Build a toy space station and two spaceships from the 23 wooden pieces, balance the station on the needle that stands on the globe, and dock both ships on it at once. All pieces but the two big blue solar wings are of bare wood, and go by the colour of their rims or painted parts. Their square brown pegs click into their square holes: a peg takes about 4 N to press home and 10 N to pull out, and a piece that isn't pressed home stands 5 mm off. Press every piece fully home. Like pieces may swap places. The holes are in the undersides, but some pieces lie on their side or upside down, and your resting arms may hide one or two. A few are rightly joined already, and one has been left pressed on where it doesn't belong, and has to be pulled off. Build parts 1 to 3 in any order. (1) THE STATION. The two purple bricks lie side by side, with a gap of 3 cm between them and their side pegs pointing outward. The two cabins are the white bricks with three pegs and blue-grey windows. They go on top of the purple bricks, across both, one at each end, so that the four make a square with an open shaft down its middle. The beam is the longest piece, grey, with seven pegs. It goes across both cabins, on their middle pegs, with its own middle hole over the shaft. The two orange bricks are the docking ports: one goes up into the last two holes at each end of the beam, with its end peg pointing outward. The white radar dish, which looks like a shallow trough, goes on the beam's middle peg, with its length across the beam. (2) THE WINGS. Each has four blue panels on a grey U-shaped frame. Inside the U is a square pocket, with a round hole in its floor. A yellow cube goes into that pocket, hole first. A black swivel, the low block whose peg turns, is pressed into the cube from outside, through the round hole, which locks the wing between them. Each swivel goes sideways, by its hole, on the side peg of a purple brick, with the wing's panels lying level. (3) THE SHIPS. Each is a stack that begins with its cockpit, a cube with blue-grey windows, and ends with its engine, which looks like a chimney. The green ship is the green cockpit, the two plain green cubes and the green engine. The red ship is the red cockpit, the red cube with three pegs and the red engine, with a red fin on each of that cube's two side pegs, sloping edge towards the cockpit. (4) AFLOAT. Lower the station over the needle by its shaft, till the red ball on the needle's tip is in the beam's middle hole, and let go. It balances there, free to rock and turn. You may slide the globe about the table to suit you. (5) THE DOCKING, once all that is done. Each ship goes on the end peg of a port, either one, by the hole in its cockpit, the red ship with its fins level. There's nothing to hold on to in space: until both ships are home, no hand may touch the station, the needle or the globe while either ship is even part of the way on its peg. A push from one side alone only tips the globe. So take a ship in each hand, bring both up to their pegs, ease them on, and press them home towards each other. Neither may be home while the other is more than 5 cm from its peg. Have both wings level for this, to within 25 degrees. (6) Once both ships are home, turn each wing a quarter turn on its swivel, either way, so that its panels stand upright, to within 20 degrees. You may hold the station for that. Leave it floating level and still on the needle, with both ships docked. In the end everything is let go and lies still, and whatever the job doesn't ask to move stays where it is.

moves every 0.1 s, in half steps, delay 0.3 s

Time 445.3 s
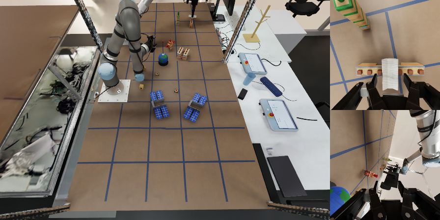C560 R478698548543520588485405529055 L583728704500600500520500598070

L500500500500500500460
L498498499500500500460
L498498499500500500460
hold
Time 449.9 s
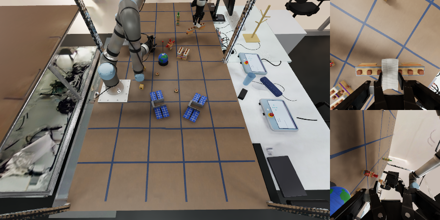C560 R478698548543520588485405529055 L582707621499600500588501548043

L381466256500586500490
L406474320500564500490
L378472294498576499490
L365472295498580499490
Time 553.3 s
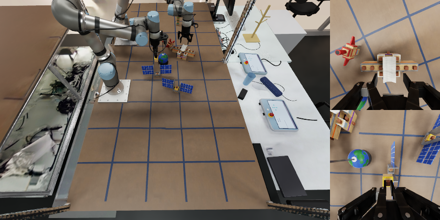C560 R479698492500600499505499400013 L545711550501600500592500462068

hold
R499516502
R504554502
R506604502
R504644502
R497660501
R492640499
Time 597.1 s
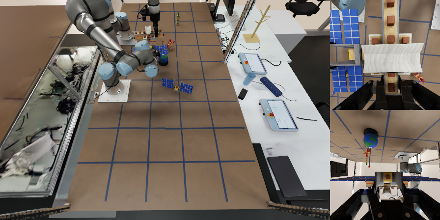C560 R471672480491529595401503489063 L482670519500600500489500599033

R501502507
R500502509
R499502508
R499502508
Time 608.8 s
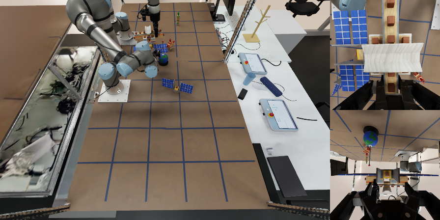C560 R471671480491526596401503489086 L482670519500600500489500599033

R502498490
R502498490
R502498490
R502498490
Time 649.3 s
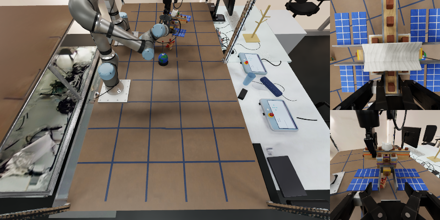C560 R508669539525548584596501472086 L506670582503600498471499404032

R500450500
R500458500
R500474500
R500486500
R502492501
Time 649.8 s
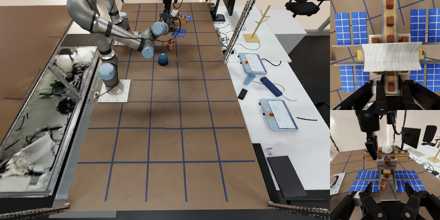C560 R507666539524548584596501472086 L506670582503600498471499404032

R502496501
hold
hold
hold
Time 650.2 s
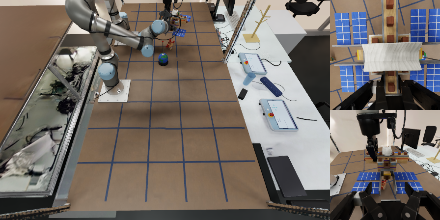C560 R507663539524548584596501472086 L506670582503600498471499404032

R502504494
R504514480497500501500
R509530458494500499500
R512550431489500500500
R514568403485500500500
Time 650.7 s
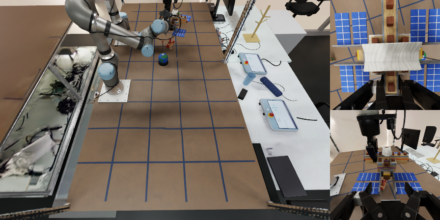C560 R508663539525548584596501472086 L506670582503600498471499404032

R511584378482500501500
R502596359480498502500
R491606346480496502500
R476610339481494503500
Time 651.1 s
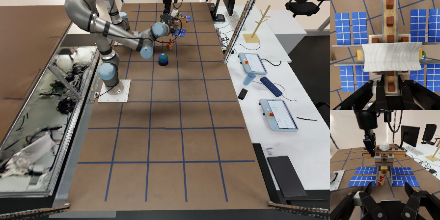C560 R509668532525551582596500472086 L506670582503600498471499404032

R462610337485492504500
R446608343489490506500
R433600353493490506500
R423590366496488505500
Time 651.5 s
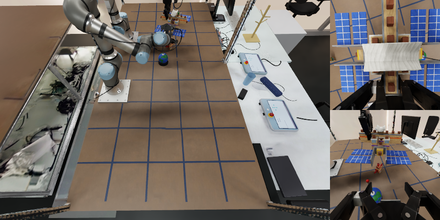C560 R509680514523558578596498473086 L506670582503600498471499404032

R418580383500488504500
R416566402504488502500
R419554421506488501500
R427542438508490501500
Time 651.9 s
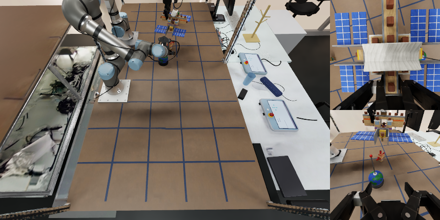C560 R502692495519562576597499477086 L506670582503600498471499404032

R437532455507492499500
R453522468506494501500
R469514482
R482510490
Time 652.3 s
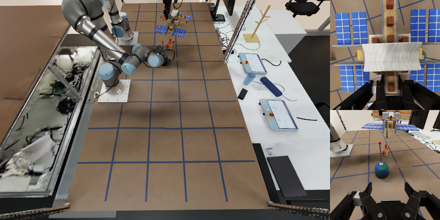C560 R493699485515561578598500482086 L506670582503600498471499404032

R489506495
R494504498
R496504500
hold
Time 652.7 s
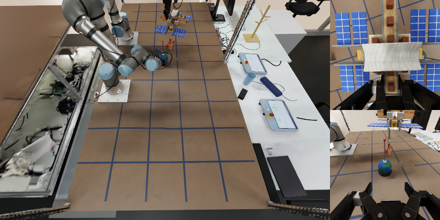C560 R489701482513559580599500484086 L506670582503600498471499404032

hold
hold
hold
hold
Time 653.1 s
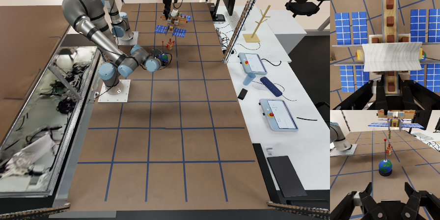C560 R488701482513559580599500484086 L506670582503600498471499404032

hold
L500460500
L500420500
L500382500
L498356499
L498382499
L498416499
L498452499
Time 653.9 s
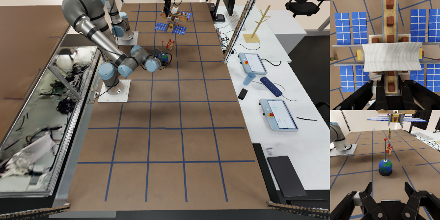C560 R488701482513559580599500484086 L506663582502600498471499404032

L498476499
L498488499
L500494500
hold
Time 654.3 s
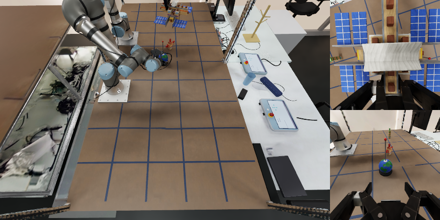C560 R488701482513559580599500484086 L506651582503600498471499404032

hold
L500504500
L500506500
L500504500
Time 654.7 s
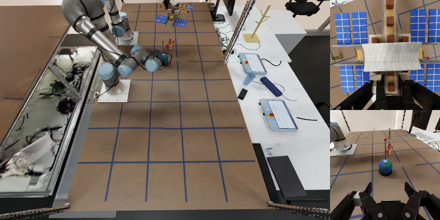C560 R488701482513559580599500484086 L506650582503600498471499404032

L500506496500504500490
L498510484500514500490
L497518466500530500490
L495528446500550500490
L492538424500570500490
L487546405499586502490
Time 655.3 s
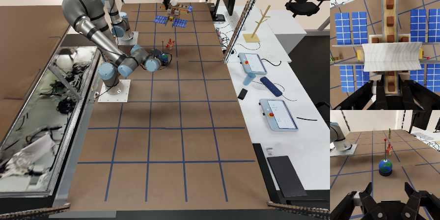C560 R488701482513559580599500484086 L506651581503600498469499405032

L481554389499600502490
L472558379499610502490
L466562372497616501490
L460564371497616501490
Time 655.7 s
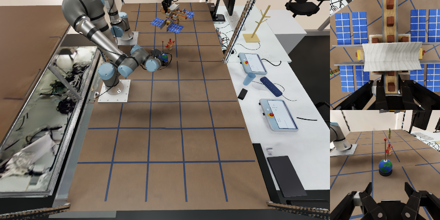C560 R488701482513559580599500484086 L505655573502600498446499416032

L456562376497614501490
L454558384497606501490
L457552398498596499490
L462544416498580499490
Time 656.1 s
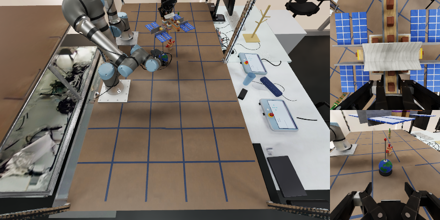C560 R488701482513559580599500484086 L502662558500600496414498450032

L471532437498558499490
L480520461498538499490
L488512477499522502490
L492506488499512502490
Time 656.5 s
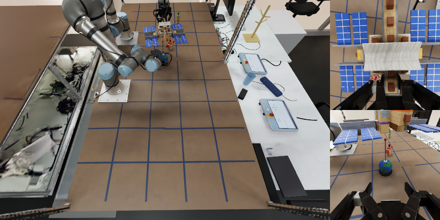C560 R488701482513559580599500484086 L497668546499600496401498488032

L496504494
L497502497
hold
hold
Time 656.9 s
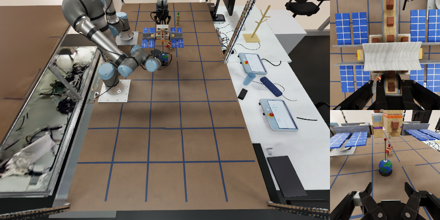C560 R488701482513559580599500484086 L495670542498600496400498500032

hold
hold
hold
hold
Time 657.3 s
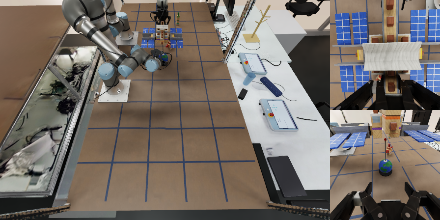C560 R488701482513559580599500484086 L494671542497600496400497501032

L503522499
L506576501496498498490
L504626502494498498490
L500640504493498497490
L499614506
L498576506
L498542506
L498522504
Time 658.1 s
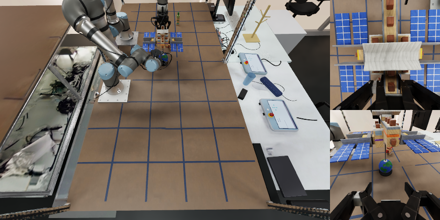C560 R488701482513559580599500484086 L495682541498600494400498501032

L499512502
L499506502
hold
hold
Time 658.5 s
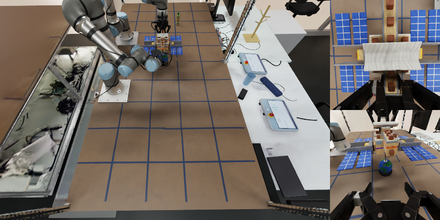C560 R488701482513559580599500484086 L495689542499600492400499501032

hold
hold
hold
L500498500
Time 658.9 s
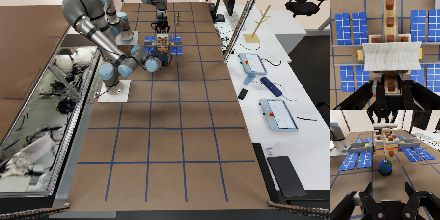C560 R488701482513559580599500484086 L495690542499600492400499501032

L501500498
L501502498
L501506498
L501508498
L501508498
L500510500
L498512499
L498512499
L498512499
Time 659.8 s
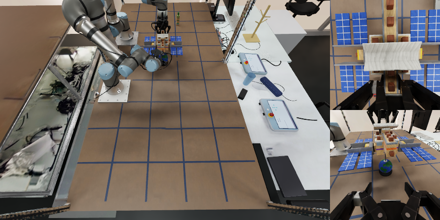C560 R488701482513559580599500484086 L495690542499600492400499501032

L498510499
L500510500
L500510500
L500512500
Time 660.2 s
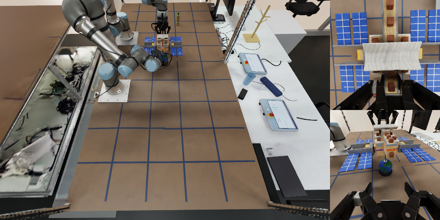C560 R488701482513559580599500484086 L495691542499600492400499501032

L500512500
L497512501
L497512501
L497512501
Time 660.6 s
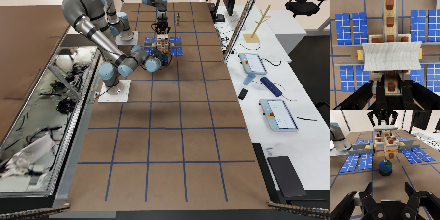C560 R488701482513559580599500484086 L495692542499600492400499501032

L500510500
L500510500
L500510500
L500508500
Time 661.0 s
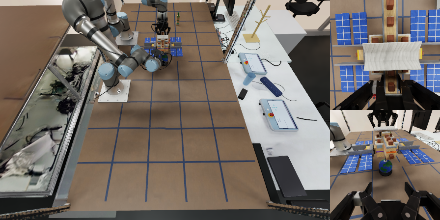C560 R488701482513559580599500484086 L495693542499600492400499501032

L497508501
L497510501
L497508501
L500510500
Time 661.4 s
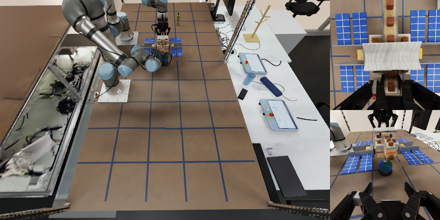C560 R488701482513559580599500484086 L495693542499600492400499501032

L500510500
L500508500
L500508500
L498506499
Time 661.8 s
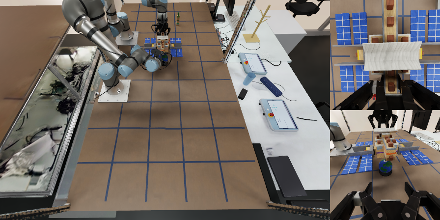C560 R488701482513559580599500484086 L495694542499600492400499501032

L498504499
L497504501
hold
hold
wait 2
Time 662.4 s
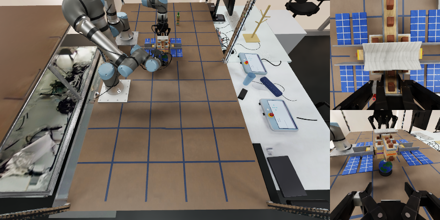C560 R488701482513559580599500484086 L495695542499600492400499501033

hold
hold
hold
hold
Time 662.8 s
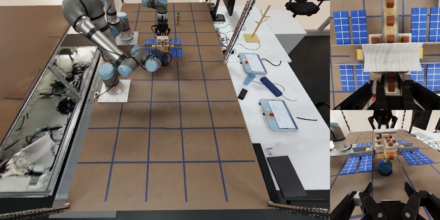C560 R488701482513559580599500484086 L495695542499600492400499501033

L502498501502500501523
L503498499500500500523
L503498499500500500523
L503498497500500500523
L503500499500500500521
L501502498500500500506
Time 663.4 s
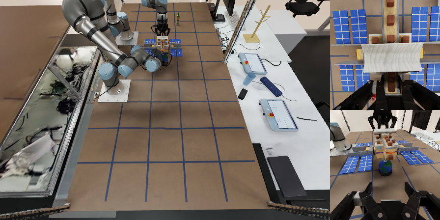C560 R488701482513559580599500484086 L494695542499600492400499501033

hold
hold
hold
hold
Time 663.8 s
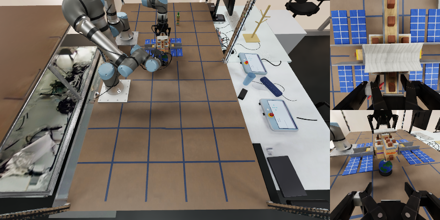C560 R488701482513559580599500484086 L495695542499600493400499501056

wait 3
L498470514
L499440528
L499410541
L503390549
L502410540
L501436529
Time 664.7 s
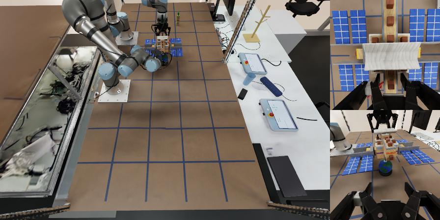C560 R488701482513559580599500484086 L494693543498600493400498500056

L501462518
L500478509
L500488504
L501492503
